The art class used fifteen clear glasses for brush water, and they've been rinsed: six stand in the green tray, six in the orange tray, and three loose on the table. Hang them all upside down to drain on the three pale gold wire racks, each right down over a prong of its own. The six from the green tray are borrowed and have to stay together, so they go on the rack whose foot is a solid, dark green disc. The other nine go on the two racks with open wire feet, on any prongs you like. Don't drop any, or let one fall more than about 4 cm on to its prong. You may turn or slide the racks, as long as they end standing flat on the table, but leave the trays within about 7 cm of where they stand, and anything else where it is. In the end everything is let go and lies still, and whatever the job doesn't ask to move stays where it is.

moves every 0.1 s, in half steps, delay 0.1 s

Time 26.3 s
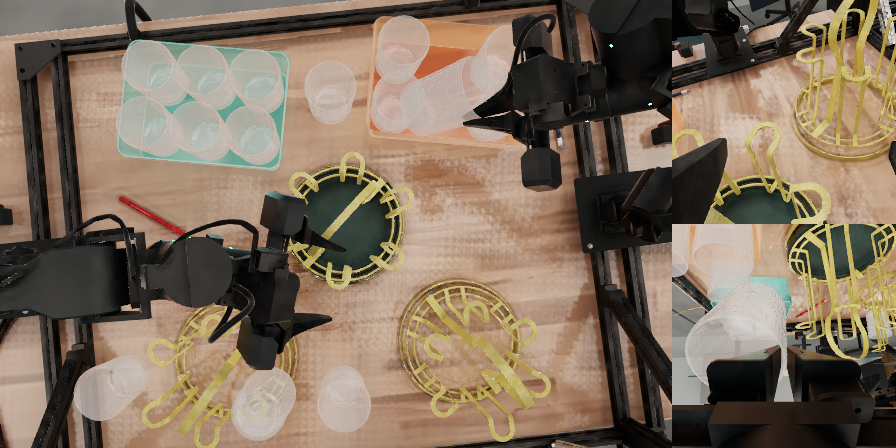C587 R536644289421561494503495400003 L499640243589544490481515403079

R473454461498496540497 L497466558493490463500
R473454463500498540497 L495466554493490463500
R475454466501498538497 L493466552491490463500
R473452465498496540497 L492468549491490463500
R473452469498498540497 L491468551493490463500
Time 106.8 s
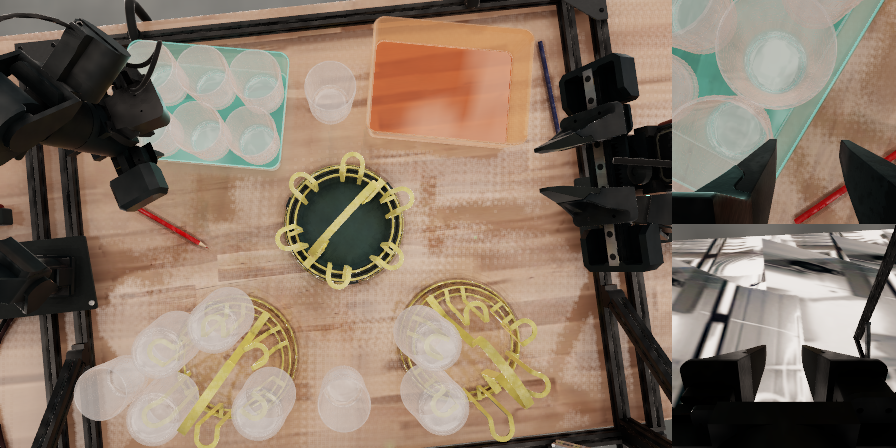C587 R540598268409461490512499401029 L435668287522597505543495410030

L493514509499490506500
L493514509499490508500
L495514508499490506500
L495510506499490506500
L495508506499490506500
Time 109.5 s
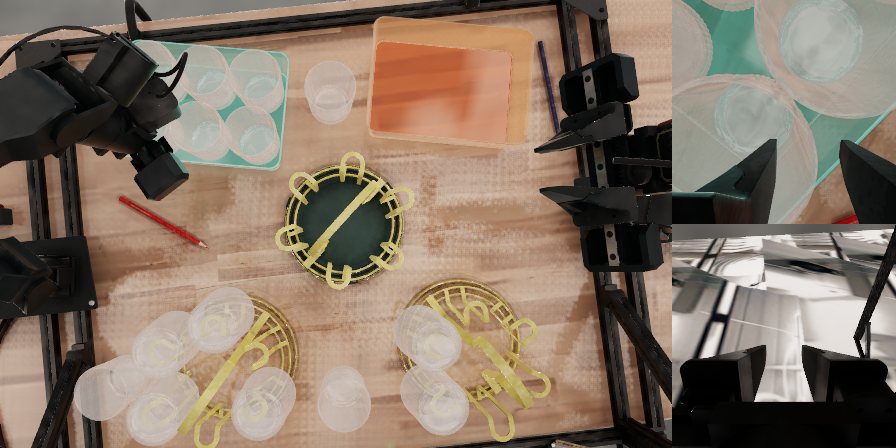C587 R540598268409461490512499401030 L432682291511599507557499418030

L500510500
L500506500500500502470
L500504500500500502470
L500502500500500500483
hold
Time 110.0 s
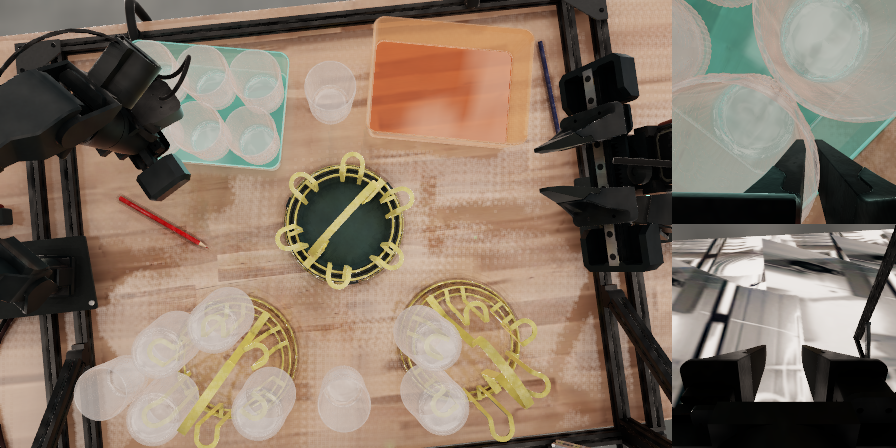C587 R540598268409461490512499401030 L432683291510599507557500418004

hold
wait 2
R494502503500500498540 L500488500
R488504503500500498540 L500478500
R473508506500500500537 L502452500
R463512507500500502518 L502432500
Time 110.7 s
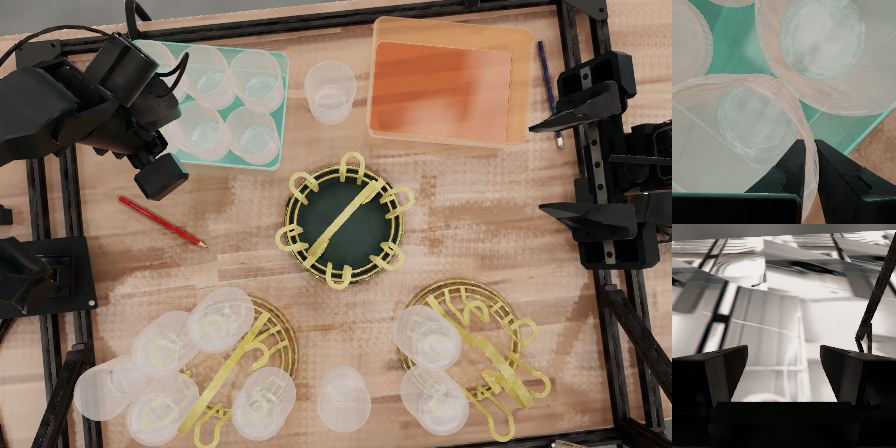C587 R538598268409461490511499401067 L432680291510599506557499418004

R476508504500500502507 L502452500
R476510504 L500452500
R467514505 L500438500502500498497
R474508504 L502446502
R473508506 L506454497505502488497
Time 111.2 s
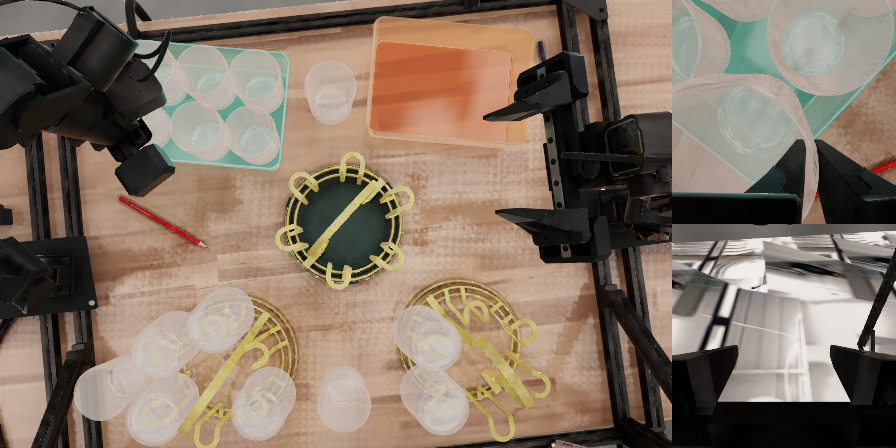C587 R530602270408461490511499401079 L432666291511599507557499418004

R465512507500500502500 L514446495508504481497
R461514507 L525444488511508471497
R461514507 L532454483513508467497
R463512507502500502500 L540462479513510463497
R463512507 L540464477513508465497
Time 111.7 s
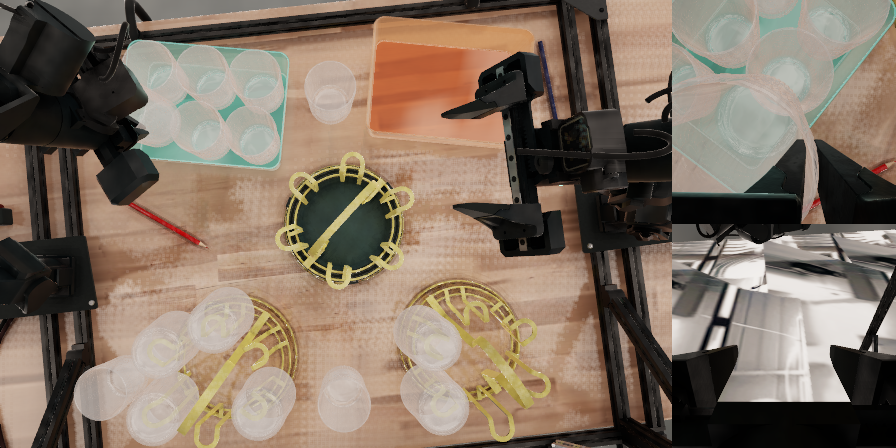C587 R522605271409460490512499401079 L437655288532594514552495415004

R465510507 L542464476513508465497
R467510505 L544464476513508463497
R469508505500502502500 L542464476513510463497
R469508505 L542462476513508463497
R469508505 L540462475515508463497
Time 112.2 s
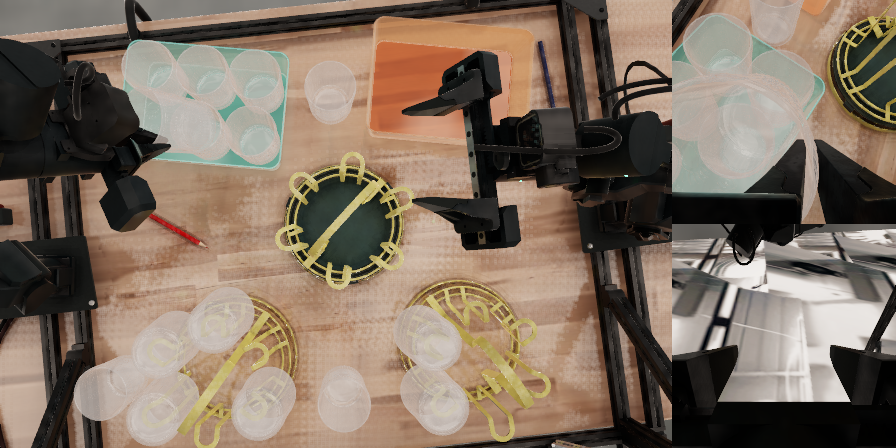C587 R513608273409459490511499401079 L448647282559578520544490411004

R471508505500500502500 L540462477515508463497
R474506504 L538460477513510465497
R474504504 L536458475513508465497
R476504504 L536456475513508463497
R478502504500500502500 L536456475513508463497
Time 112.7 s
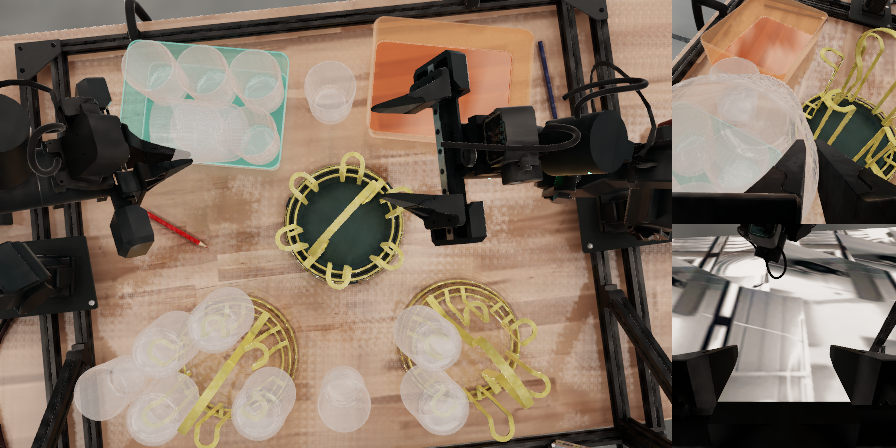C587 R506610274409459491511499401079 L458637277581554523534489407004

R478502504 L536456477513508463497
R480500502500500504500 L534456475513508465497
R482502502 L532454477513508463497
R482502500 L532452477515508463497
R484500501 L532454477515508463497
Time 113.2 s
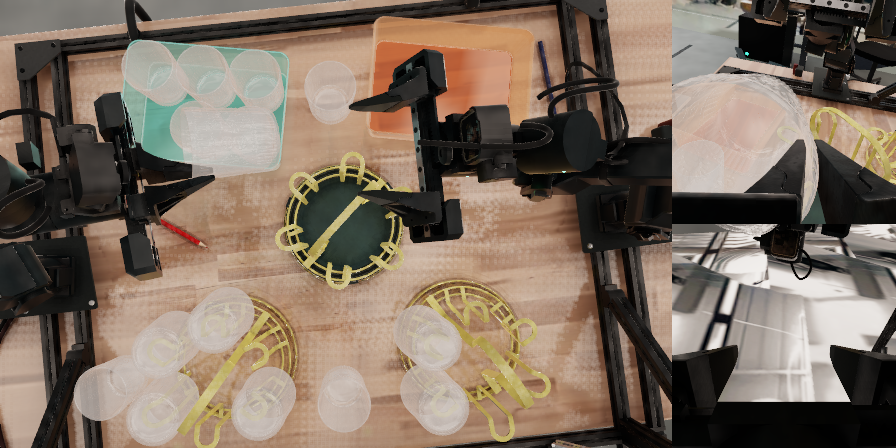C587 R501611275410457491511499401079 L467627271595524521524490403004

R486496501 L530458479513508467497
R492498499 L517472487506504478497
R492498499500502502500 L513476489506504480497
R494498501 L515476489508504481497
R494496499 L515478487508504481497
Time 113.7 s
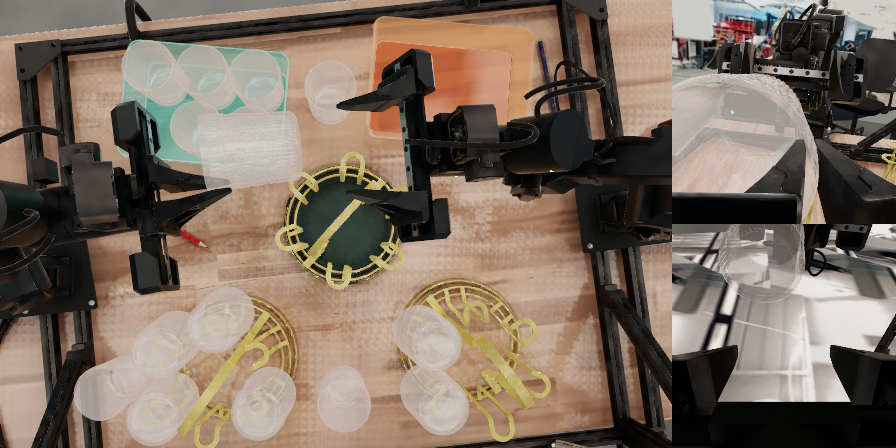C587 R499611275410457491510499401079 L473620267599500517517494402004

R496498500 L511480491505502484497
R494498499 L509484493505502484497
R496498500 L507488495505504484497
R496496500 L507488495505504486497
R496496500 L504488496505502486497
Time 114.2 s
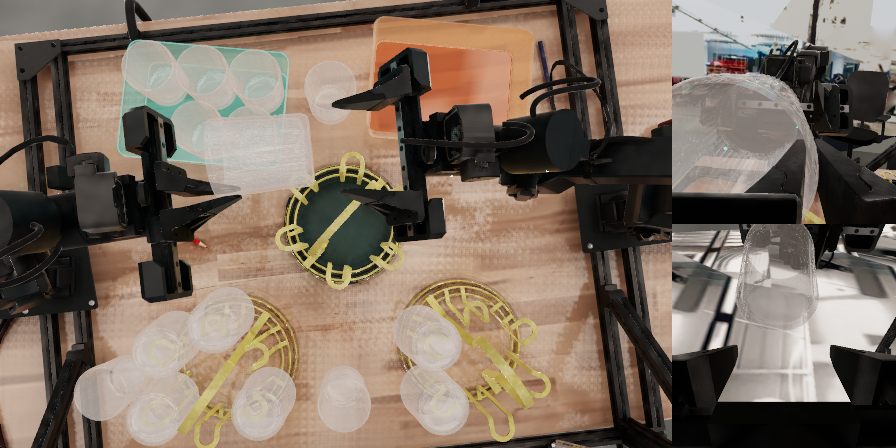C587 R498610275410456492510499400079 L476616265598486514514497401004

R496496500 L505488494505502486497
R498496500 L505490494505502486497
R498498500 L504490496505502486497
L500492498503502492497
L500494500
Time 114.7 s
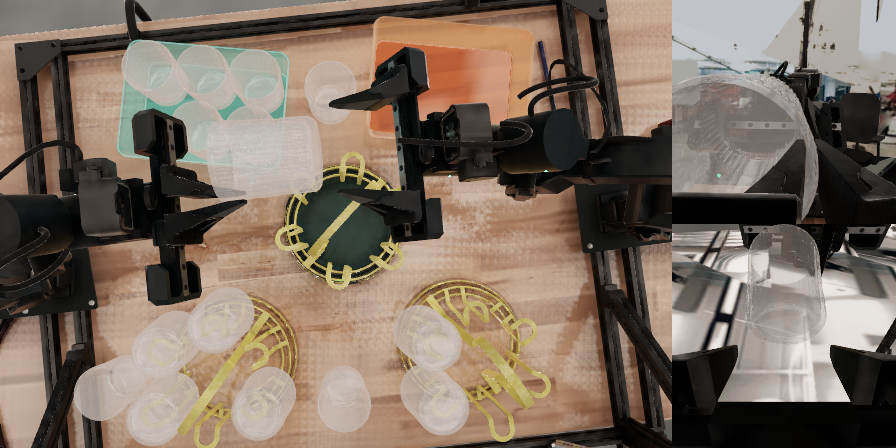C587 R497610275410456492510499400079 L477615264596476511512500401004

hold
L498494498
L498494498
L500494500
hold
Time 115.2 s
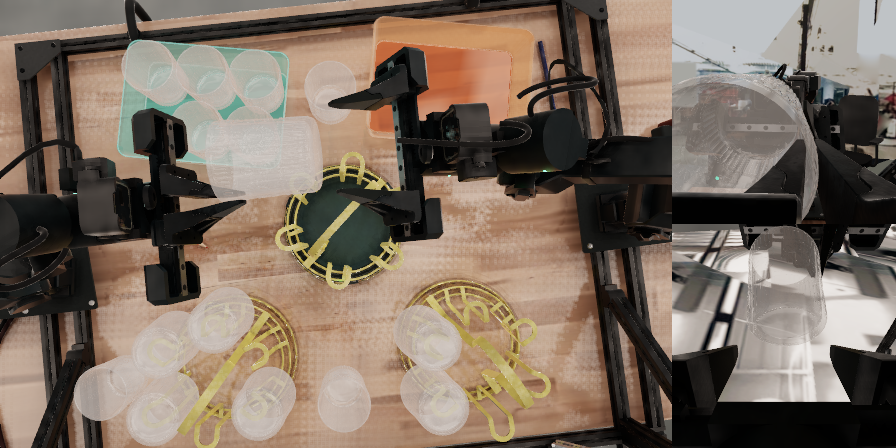C587 R497610275410456492510499400079 L477614264596475511511500401004

hold
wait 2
R492502497
R486502497500504500500
R484504495
R484506497500504500500
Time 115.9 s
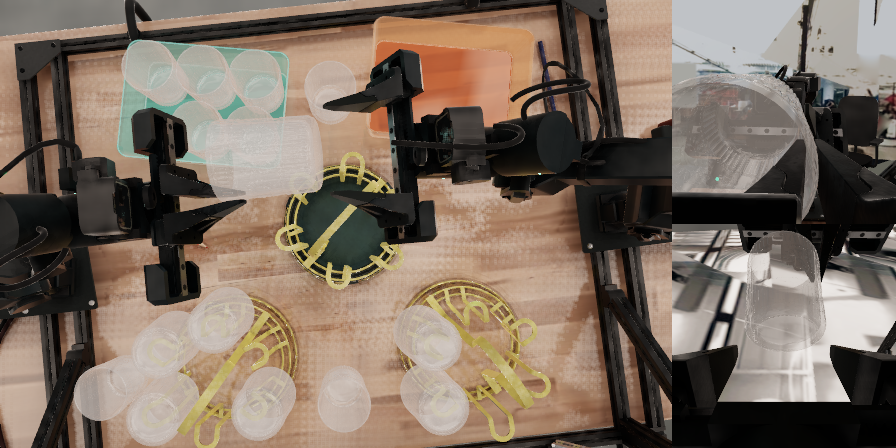C587 R495610274410456493509499400079 L477614264596475511511500401004

R484504499
R484500499
R484500501
R486500499
R490500499
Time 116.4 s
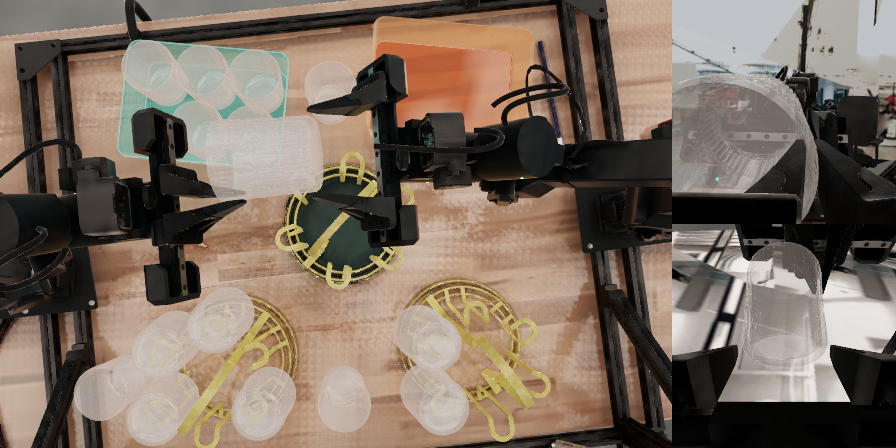C587 R491611274410456494507499400079 L477614264596475511511500401004

R492500499
R490502499
R490502499
R492500497
R496498500500500500478
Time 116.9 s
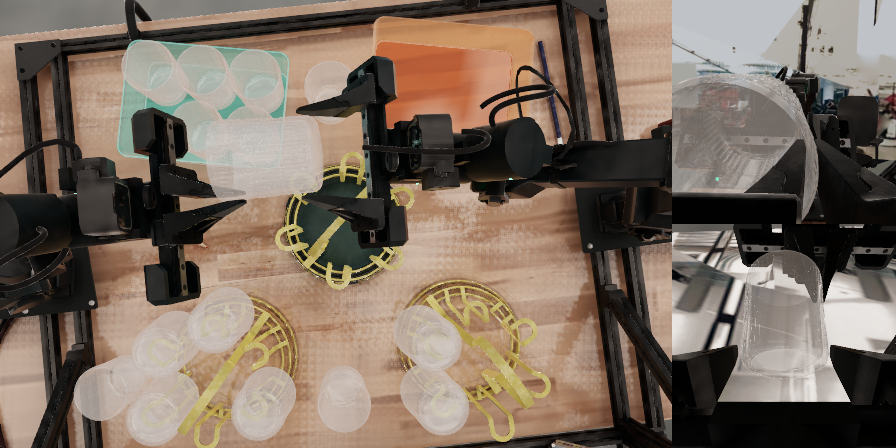C587 R489612274410456494508499400079 L477614264596475511511500401004

R498500500500500500478
R500500500500500500486
R500500500500500500486
R500500500500500500486
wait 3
L498502500500500500527
L498502500500500500527
R504500500 L488502499500500500520
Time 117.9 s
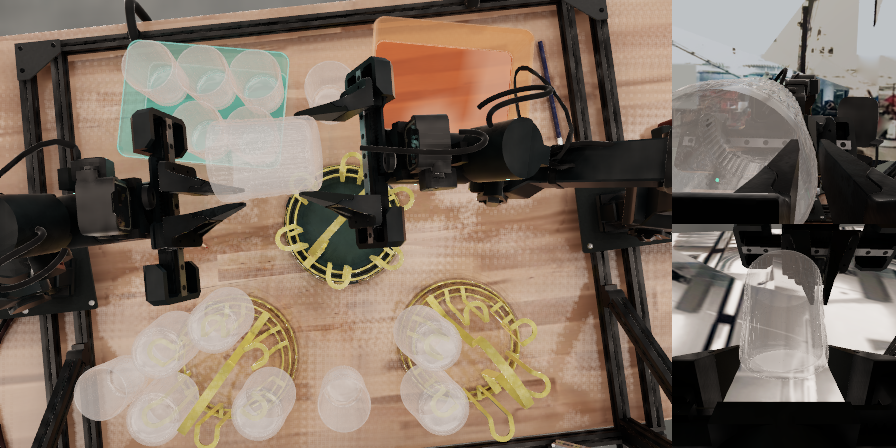C587 R488612274410457494507499400071 L477613263596474511511500401018

R510496501 L478506498
R514496501 L462512501
R516496501500500498490 L452518502500500504500
R512502497499500490490 L450534516499500512500
R509506495499498484490 L454546526498500518500
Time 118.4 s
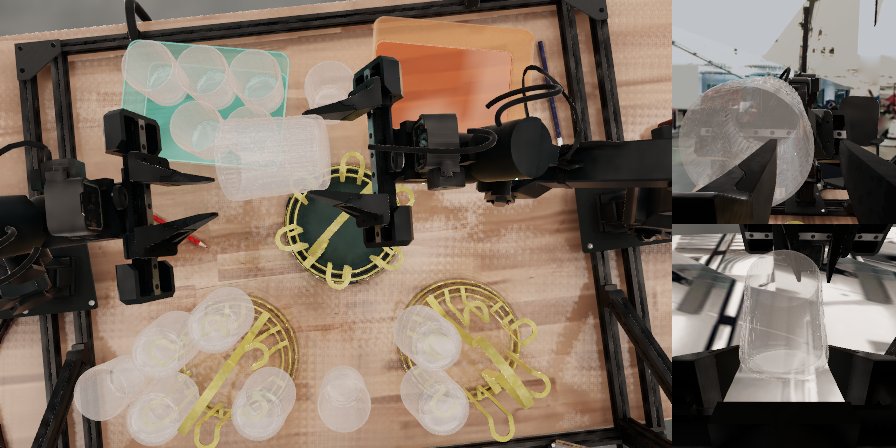C587 R491612274409459494507499400071 L468616264596476511512501401029

R504506496499498488490 L472536520497500514500
R500508496499498488490 L480538524496500518500
R497510494499498484490 L479548534496498524500
R495510493497498484490 L479548534496500524500
R493508491497498484490 L481550534496500524500
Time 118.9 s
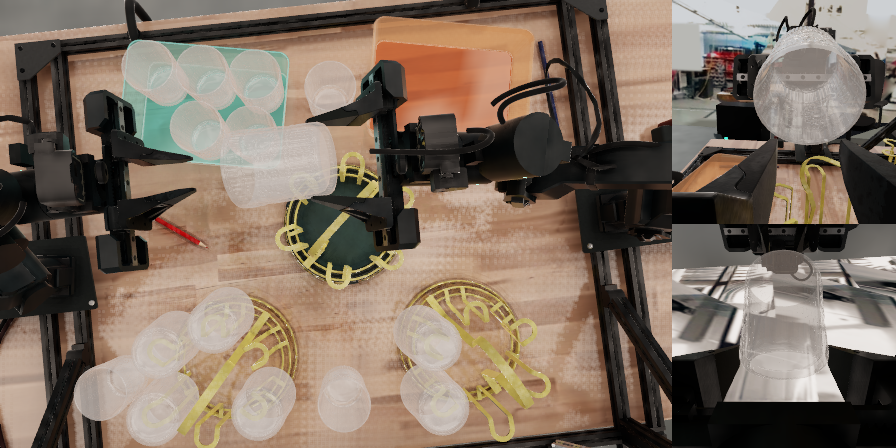C587 R491615273404472493509497400071 L461626272599492512512499401029

R493506493498498482490 L480554540496500528500
R495506493499498484490 L483546533498500524500
R493510493498496482490 L483544533496500526500
R491510493498496480490 L478550540495498530500
R495506493499498484490 L483540531496498524500
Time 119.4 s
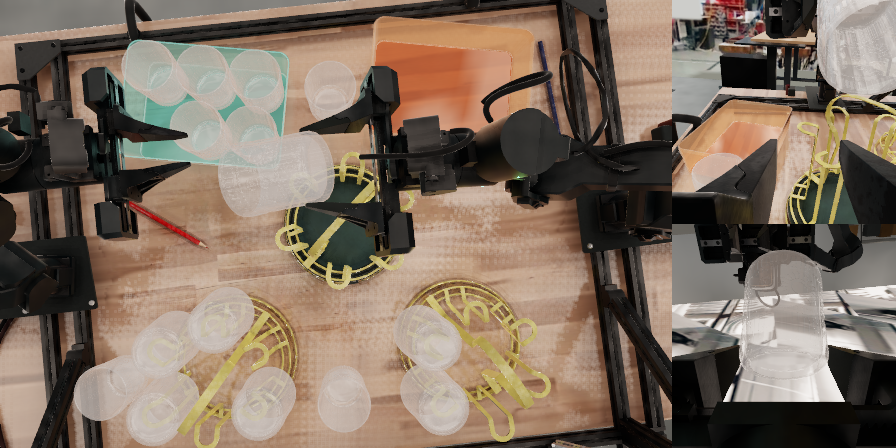C587 R489619271401487491510493401071 L456638281598514513513498401029

R495508493499498484490 L483540531496500524500
R491510491498496480490 L477546538493498530500
R492504495499498486490 L481534528498500522500
R493506493499498484490 L482532526498500522500
R491508491498498480490 L477540534493498530500
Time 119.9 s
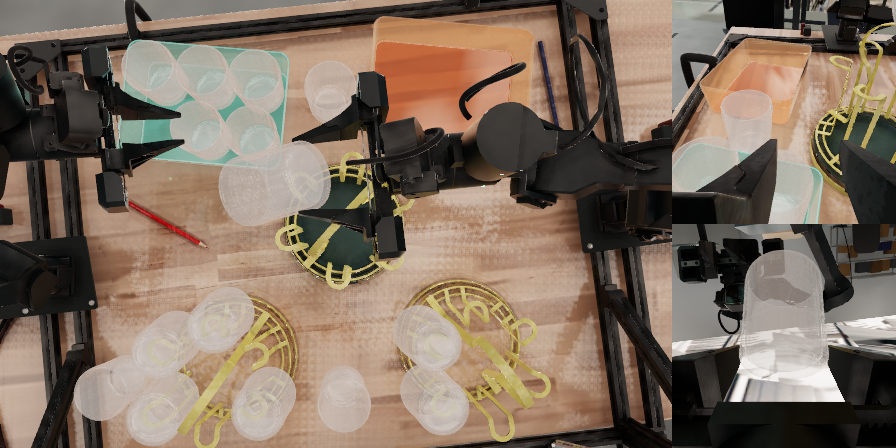C587 R487622270401503489510491401071 L451647289593535513514499401029

R489514491496496474490 L470546542495498536500
R489516491498496474490 L470546540495498538500
R489514491498496474490 L469542537493498537500
R489514491496496474490 L471540534493498537500
R489516493496498474490 L471536532495496536500
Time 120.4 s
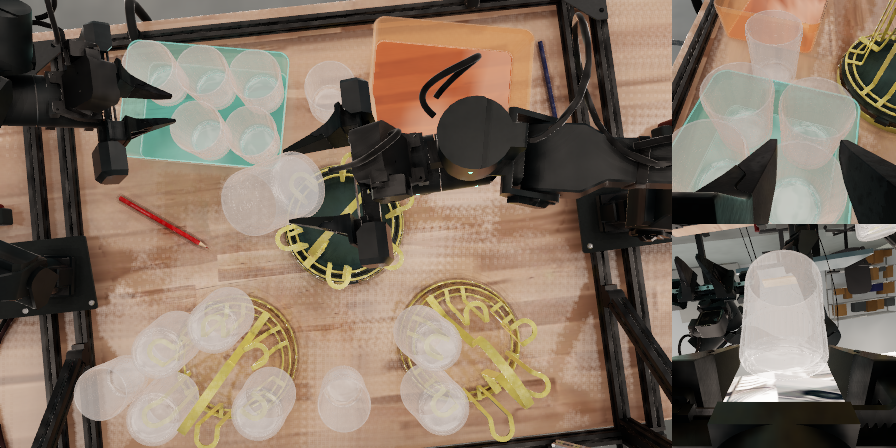C587 R485626267404525486510486401071 L444658298578562511516498401029

R487516491498496474490 L471534530495496536500
R489518491498496474490 L471530528493498537500
R489516491496496474490 L472528526493498537500
R491514491496496474490 L474526522495498538500
R491514491498496474490 L476526520495498538500
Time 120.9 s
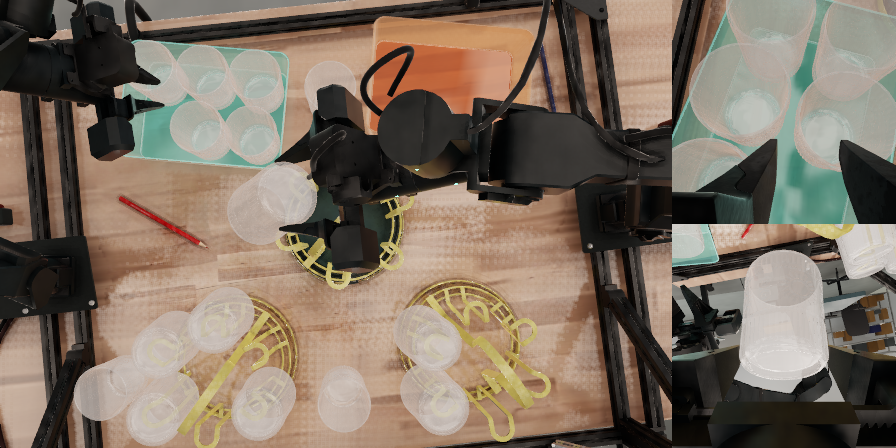C587 R482631265413547483509481402071 L437666305554584508518498402029

R493510491498496474490 L480524518493498537500
R495510493498498474490 L483522515493498534500
R496506496497498484490 L489512509496498522500
R498506498497498486490 L489510507496498520500
R496506498497498484490 L489512507496498522500
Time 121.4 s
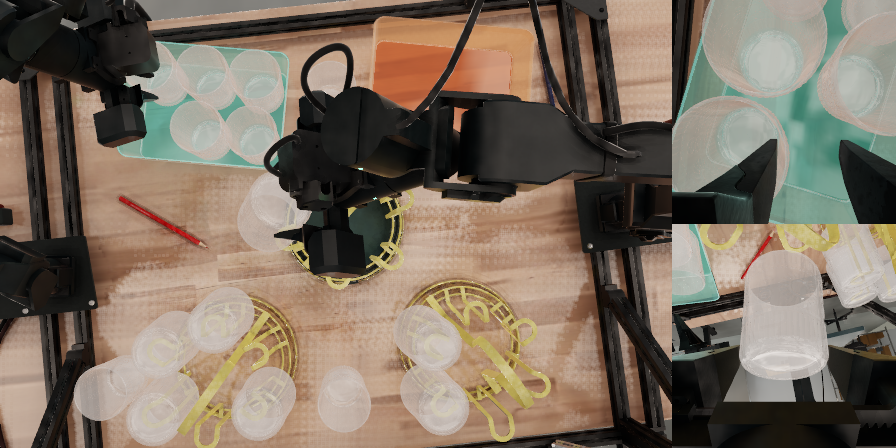C587 R481634264425563480508478403071 L433670308530595505519499402029

R498504498499498484490 L491512505496498522500
R498504498499498486490 L493510505497498516500
R500504496499498486490 L494508503497500512500
R500502496499498486490 L494508503499500512500
R500502498499498488490 L496510504499500508500
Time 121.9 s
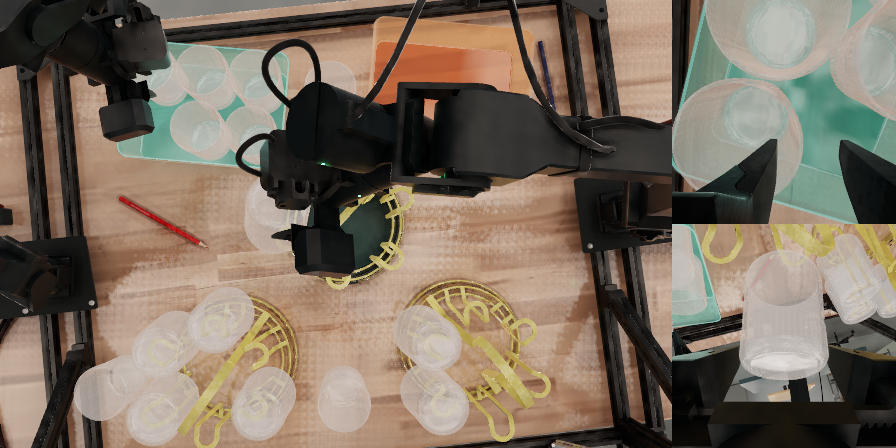C587 R480636263434572478506476403071 L431673310515599503520500402029

R500502498499498490490 L498510504
R500502498 L498506502
L498504500
L498504498
hold
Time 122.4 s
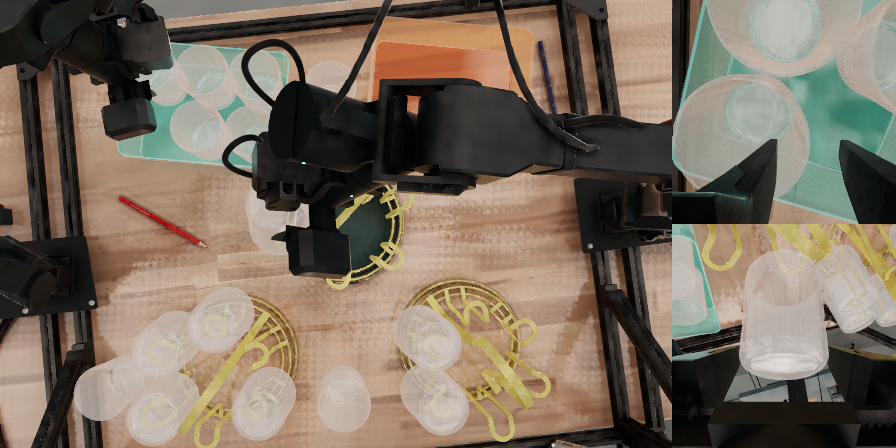C587 R480637263439576477505475403071 L431674311513599503520500402029

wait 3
R498508496 L498512500
R497518492502500498490 L500518502
R495534484505500492490 L498526500
R494542479509500491490 L500528500
R494546479511500489490 L500526500
R496546482511500489490 L500524500
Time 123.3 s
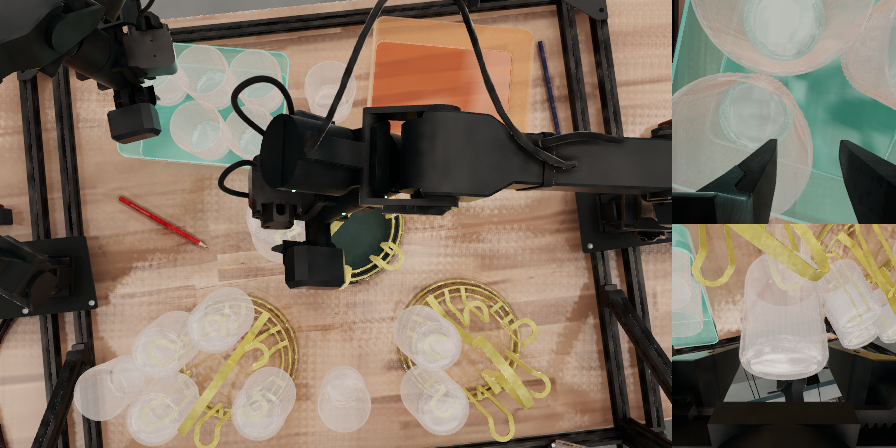C587 R480644260443579480505479402071 L430679310513599502520500402029

R495540484511500489490 L500520500
R495538486511500491490 L500514500
R497534490511500491490 L500510500500498500470
R497532492511500491490 L500506500500498500470
R498518496507500495490 L500504500500500502483
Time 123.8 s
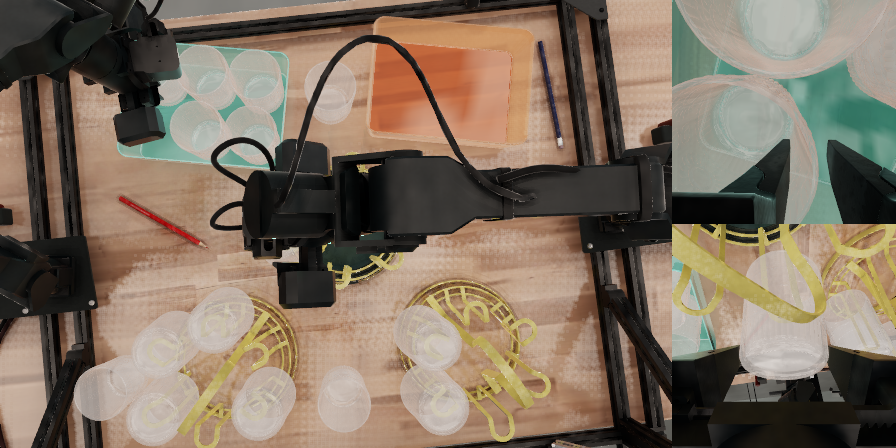C587 R479654256450586488504488401071 L430683311513599503520500402011

R498514496506500497490
R498518496507500495490
R498516496506500497490
R500514498504500496490
R500512500504502496490
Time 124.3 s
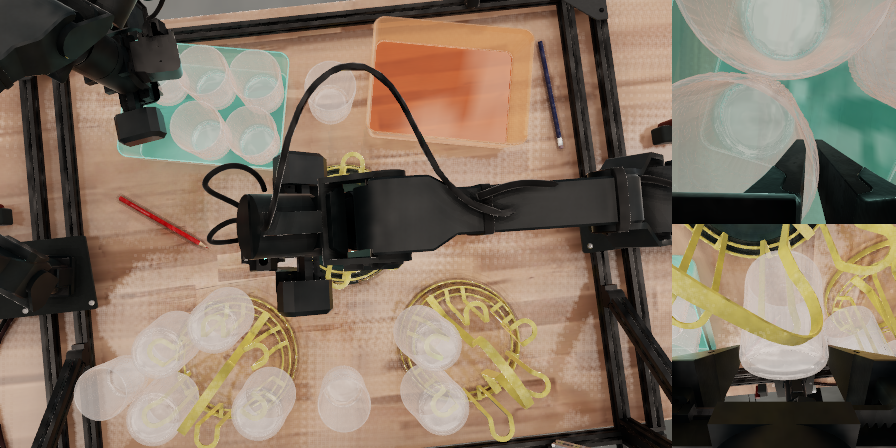C587 R479658254453588492504493400071 L430683311512599503520500402004

R500508500504500496490
R500506500
R500506500504500498490
R500510498
R500508498
